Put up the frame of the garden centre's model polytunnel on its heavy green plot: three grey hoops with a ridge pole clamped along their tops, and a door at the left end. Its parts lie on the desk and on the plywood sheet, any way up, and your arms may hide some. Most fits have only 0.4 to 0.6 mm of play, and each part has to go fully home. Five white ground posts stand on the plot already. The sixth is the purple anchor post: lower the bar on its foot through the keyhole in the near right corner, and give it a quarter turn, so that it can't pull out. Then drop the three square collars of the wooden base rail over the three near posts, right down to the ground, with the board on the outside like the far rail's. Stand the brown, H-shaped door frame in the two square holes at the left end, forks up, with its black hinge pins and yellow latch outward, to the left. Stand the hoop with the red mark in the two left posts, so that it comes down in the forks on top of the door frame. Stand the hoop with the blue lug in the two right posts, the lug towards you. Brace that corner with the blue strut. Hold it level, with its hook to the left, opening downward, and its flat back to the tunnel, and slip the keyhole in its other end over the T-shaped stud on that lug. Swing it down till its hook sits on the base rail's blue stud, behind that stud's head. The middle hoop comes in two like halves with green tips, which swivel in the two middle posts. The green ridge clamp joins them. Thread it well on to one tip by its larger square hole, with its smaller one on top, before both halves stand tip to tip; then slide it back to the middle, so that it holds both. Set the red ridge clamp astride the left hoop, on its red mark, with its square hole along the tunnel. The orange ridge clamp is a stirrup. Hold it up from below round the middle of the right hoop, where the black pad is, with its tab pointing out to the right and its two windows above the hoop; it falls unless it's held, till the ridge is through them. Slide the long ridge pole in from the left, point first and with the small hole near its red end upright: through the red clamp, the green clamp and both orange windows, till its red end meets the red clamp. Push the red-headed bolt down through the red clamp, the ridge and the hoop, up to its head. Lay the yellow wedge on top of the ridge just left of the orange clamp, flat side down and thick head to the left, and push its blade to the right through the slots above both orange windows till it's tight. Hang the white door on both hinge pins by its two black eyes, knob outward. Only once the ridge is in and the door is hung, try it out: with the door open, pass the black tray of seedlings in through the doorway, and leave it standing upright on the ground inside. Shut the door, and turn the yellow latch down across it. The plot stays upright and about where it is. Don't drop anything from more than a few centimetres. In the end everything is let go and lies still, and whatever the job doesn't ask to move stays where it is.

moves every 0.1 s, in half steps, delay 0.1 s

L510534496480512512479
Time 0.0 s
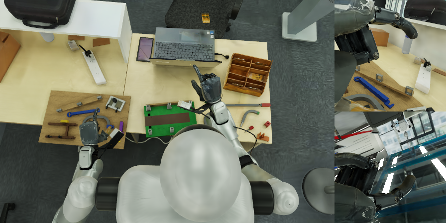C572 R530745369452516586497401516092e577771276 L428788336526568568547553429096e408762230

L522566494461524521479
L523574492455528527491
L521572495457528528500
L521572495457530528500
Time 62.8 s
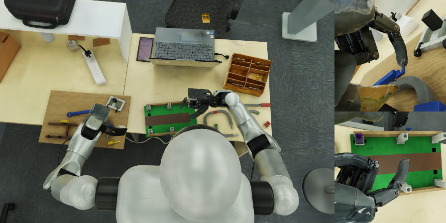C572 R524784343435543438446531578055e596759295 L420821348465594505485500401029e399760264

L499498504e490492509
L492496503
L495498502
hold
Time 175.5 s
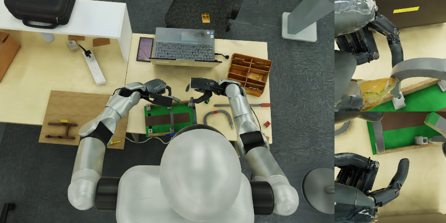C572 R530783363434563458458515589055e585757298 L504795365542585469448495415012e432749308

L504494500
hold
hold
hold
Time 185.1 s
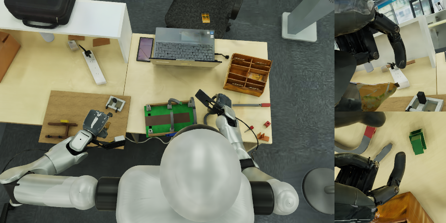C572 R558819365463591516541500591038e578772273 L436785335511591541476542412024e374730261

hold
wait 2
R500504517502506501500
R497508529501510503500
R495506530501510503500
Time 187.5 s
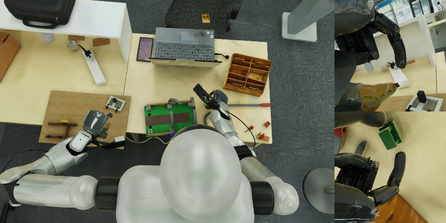C572 R555825374463590521549500587038e573765286 L436785335511591541476542412024e374730261

hold
hold
R500498500501500498486
R500498500501500498486
R500500500500500500494
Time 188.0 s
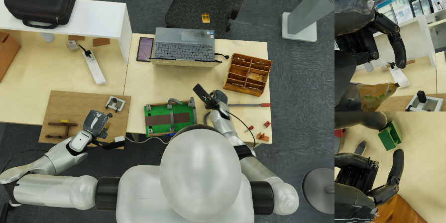C572 R555825375463590521549500587027e573765286 L436785335511591541476542412024e374730261

hold
hold
hold
R500500500500500500478
R500500500500500500478
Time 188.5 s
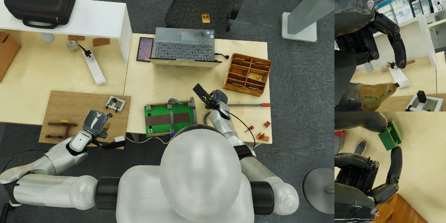C572 R555825375463590521549500587022e573765286 L436785335511591541476542412024e374730261

R500500500500500500484
R500500500500500500485
R500500500500500500485
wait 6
R500472500 L523504496503504497531
R498446499500498500490 L549508491507508494531
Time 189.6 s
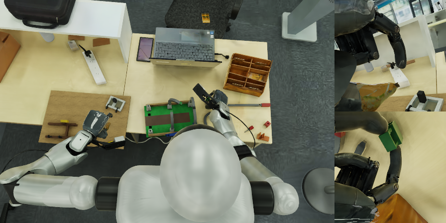C572 R555824375463590521549500587020e574766285 L437785335511590541476543413031e374731261

R490408494503482499490 L561512488506508491517
R481386484501468498490 L560512489506508491500
R472386478502454501490 L559512491506508491500
R466400472502444501490 L561512492506508491500
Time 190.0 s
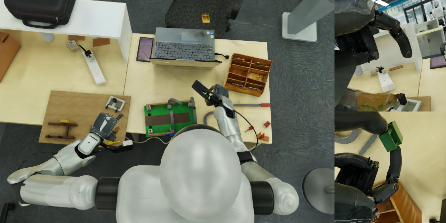C572 R551806372460591514534501594020e576769280 L448787333518588544472548417051e378738261

R466418472503442499490 L562512490506508491500e534552490
R465424475504442500490e525488525 L562512490506508491500e537552489
R463438474504440501490e526482532 L563516486506508491500
R463446474502442501490 L563514486506508491500
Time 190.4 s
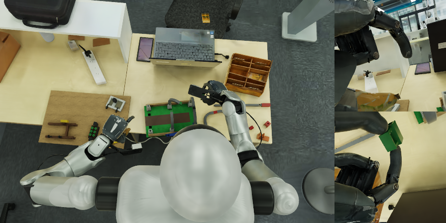C572 R543790365457590496491500600020e582768283 L460789331525585547470553421051e385747260

R467458474503442499490 L563510488506508491500
R465464475503440499490 L562510490506510491500
R467480474501440498490 L562510490506510491500
R465488475501442498490 L561510492507508492500
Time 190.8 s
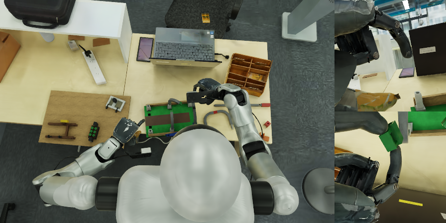C572 R535782359461590479450498586020e589762292 L472792328532581549467558425052e392755260

R468506477501446498490 L562510490507508492500
R471516480503448499490 L562510490506508491500
R482534484501464496490 L562510490506510491500
R490542492501476496490 L564510491506510491500e551532497
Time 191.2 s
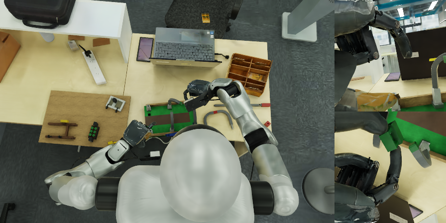C572 R528783354471590467421497561020e591753301 L484794326539577550466563430052e400761261

R478538500501484498490e482474523 L564510491506508491500e553530497
R470528512501490498490 L563510488506508491500
R481512510 L540506492504506495500
R493504502 L514500501
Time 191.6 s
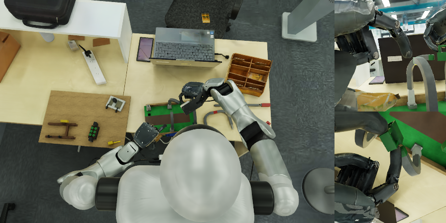C572 R523790354475590464415498553020e588748305 L495796324546573551465568435052e408766261

R500500500 L502500501
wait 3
R499500502498502499490
R498498506496506500490
R499498504496506500490
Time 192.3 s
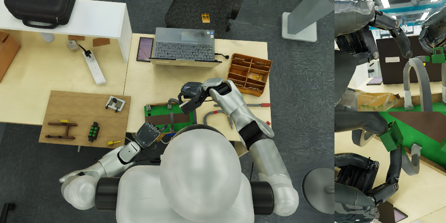C572 R523790354476590464415498553020e587748305 L496796324547572551465568436052e410767262

hold
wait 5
R498498499
hold
hold
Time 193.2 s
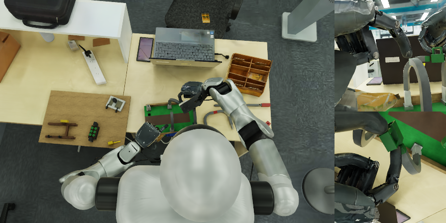C572 R523790355475589463416499555020e586748306 L496796324547572551465568436052e410767262

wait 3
R497498501
R497498503
R497500503
R497500503
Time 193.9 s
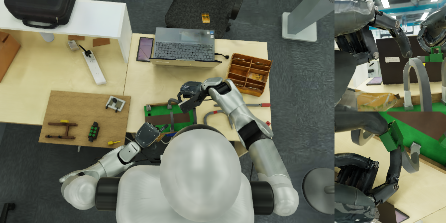C572 R522790355475589463416499555020e586747306 L496796324547572551465568436052e410767262

R497500503
R496500505
R498500506e504486510
R496500505e504484510
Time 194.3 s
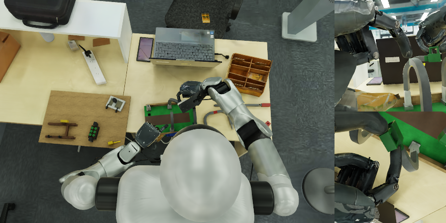C572 R521790355474589462416499555020e585747306 L496796324547572551465568436052e410767262

R501504509
R499502508
R493500506
R493500508
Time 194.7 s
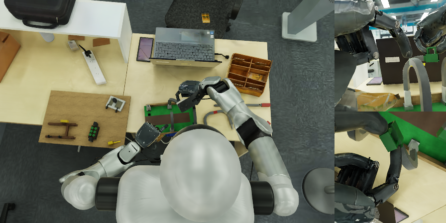C572 R520790356474589463417499555020e584744308 L496796324547572551465568436052e410767262

R491500507
R491500507
R491500507
R493502508
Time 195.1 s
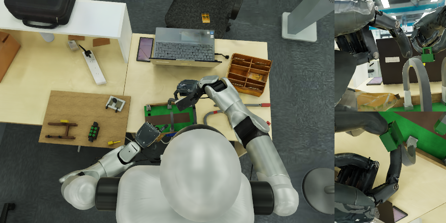C572 R518790357474589463416499555020e581743309 L496796324547572551465568436052e410767262

R493500508e490482509
R493500508e489480511
R494502509
R491500507
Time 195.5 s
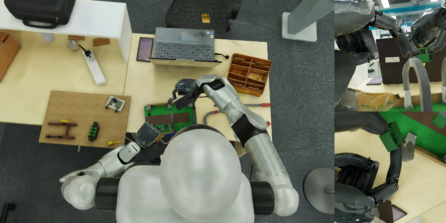C572 R516790358474589463416499555020e578740310 L496796324547572551465568436052e410767262

R496500505
hold
hold
hold
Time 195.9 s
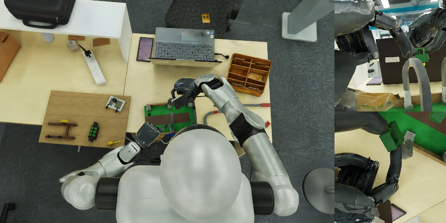C572 R515790359474589463416499555020e576738310 L496796324547572551465568436052e410767262

hold
hold
hold
hold
R500502500502500501507
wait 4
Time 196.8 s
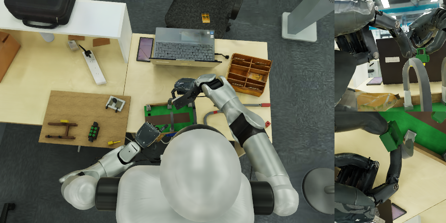C572 R515790359474589463416498555019e576739310 L496796324547572551465568436052e410767262

R500500500500500500514
hold
R500500500500500500493
R500500500500500500490
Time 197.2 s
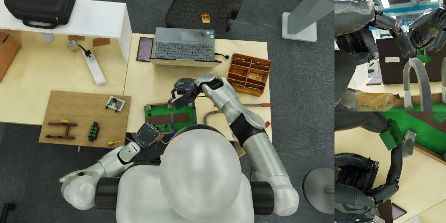C572 R515790359474590463416498555024e576739310 L496796324547572551465568436052e410767262

hold
hold
hold
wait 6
R500500500500500500517
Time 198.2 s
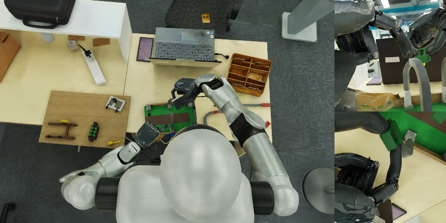C572 R515790359474590464416498555020e576739310 L496796324547572551465568436052e410767262

R500500500500500500517
R500500500500500500508
hold
hold
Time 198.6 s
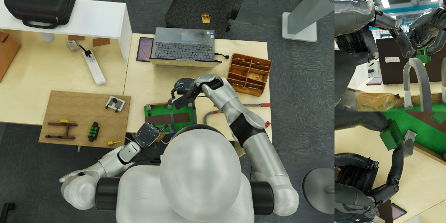C572 R515790359474590464416498555028e577739310 L496796324547572551465568436052e410767262

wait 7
R505480509
R510460517
R540454503507510498500
R566460481512520496500
R602476454517530494500e661580435
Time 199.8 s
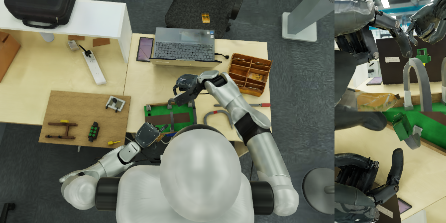C572 R519783360474591467419498558028e585740309 L496796324547572551465568436052e410767262

R614482440522534494500e651578412
R619490433524536494500e634568396
R616496434522536494500
R610498438519534495500
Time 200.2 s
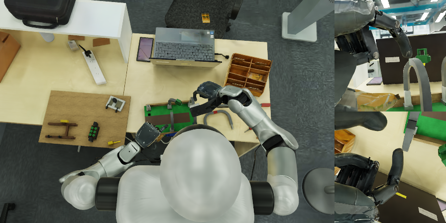C572 R541779350473596489435491576028e612753293 L496796324547572551465568436052e410767262

R606500439521534495500
R608506440522536494500
R609510438520534493500
R607514437518534492500
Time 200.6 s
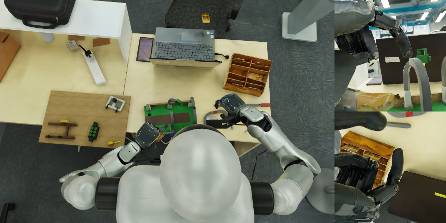C572 R563779340477597512456479587028e630756271 L496796324547572551465568436052e410767262

R607518437518534492500e554474375
R605522436517534494500e543468375
R605528436517534494500
R605532436518534492500
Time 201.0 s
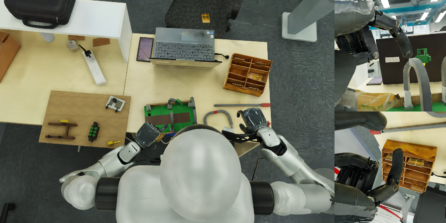C572 R585781329487594533478465591028e641750248 L496796324547572551465568436052e410767262

R603534435516534493500
R560526457506520496500e500482435
R519516480497504497500e488506465
R500504496
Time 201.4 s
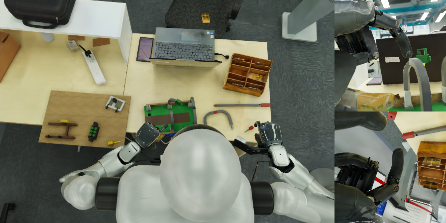C572 R600785320497590543493457590028e646741233 L496796324547572551465568436052e410767262

hold
hold
hold
L500460500500500500494
L500420500500500500494
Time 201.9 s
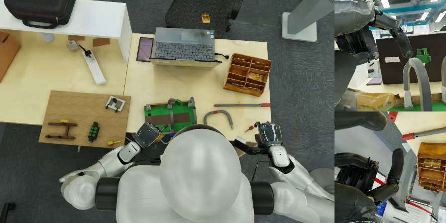C572 R600785320497590543493457590028e645742232 L497795324546572551464568436052e409766262

L495400502500500500489
L495402502500500500491
L495400502502500501488
L497400501502500501492
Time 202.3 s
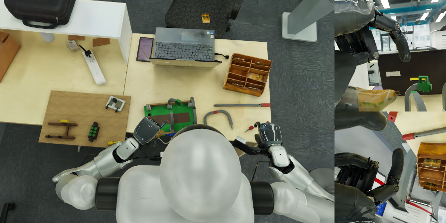C572 R600785320497590543493457590028e645742232 L497776324546573550465567435040e404764263

L497440501
L497480501
hold
hold
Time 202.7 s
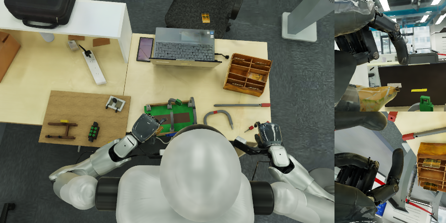C572 R600785320497590543493457590028e645742232 L496766324546572551464568436034e402762265

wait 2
L500502504e503502503
L505510515496498505500e511504511
L512522530493494512500e523510522
L520528547492492516500e537512536
L527532556488490519500e548514547
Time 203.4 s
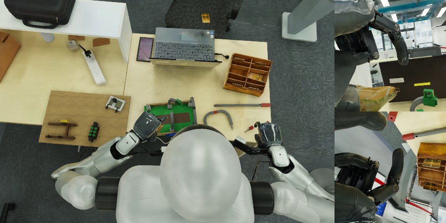C572 R600785320497590543493457590028e645742232 L497770328540577549462563432034e405763268

L531532564487490523500e558512555
L536528566486492525500e566506563
L539522565484492528500e572500569
L542514562486492531500e578492574
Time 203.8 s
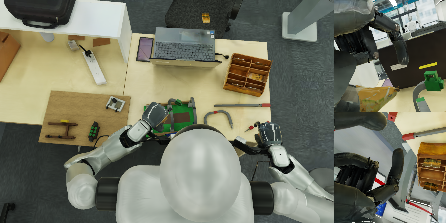C572 R600785320497590543493457590028e645742232 L502779341520589541457546423034e416765279

L545504554485494533500e583484574
L545496548487496533500e585476573
L545484539489498534500e583468567
L540476529489500534500e581462562
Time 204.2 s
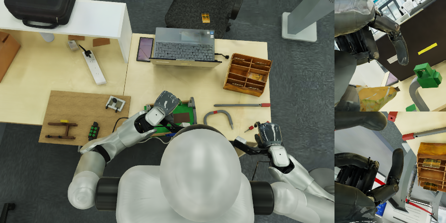C572 R600785320497590543493457590028e645742232 L508783351494595530452524416034e431761293

L537468521490502530500e576458554
L531466514493502529500e568458546
L525466508495502528500e561460537
L522466504497502523500e551464529
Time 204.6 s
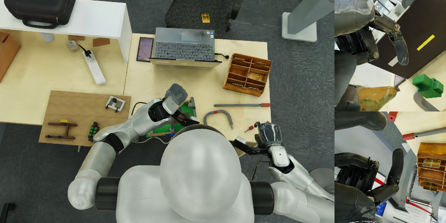C572 R600785320497590543493457590029e645742232 L513779354471593523448505415034e445754303

L516472502498502516500e538472519
L511482500498502510500e523482511
L507492498e511492504
L504496500
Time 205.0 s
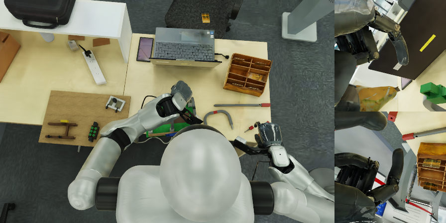C572 R600785320497590543493457590029e645742232 L515775355461590521447497415034e451749306

hold
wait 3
L500534500
L500570500
L494556498
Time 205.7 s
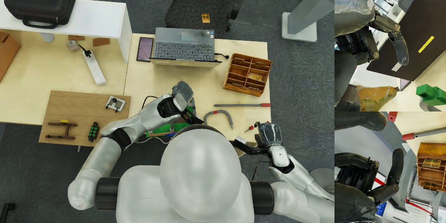C572 R600785320497590543493457590029e645742232 L517778355462590522447498415034e451750306

L494522500
hold
hold
hold
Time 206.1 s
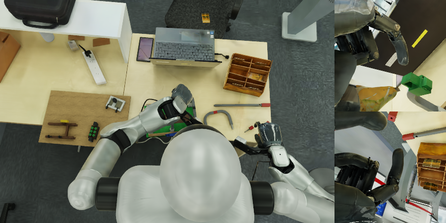C572 R600785320497590543493457590029e645742232 L516783355461590521447497415034e451751305

hold
L499518513504498501500
L499532523507498503500
L500530522505498504500
L497522514
L495520507
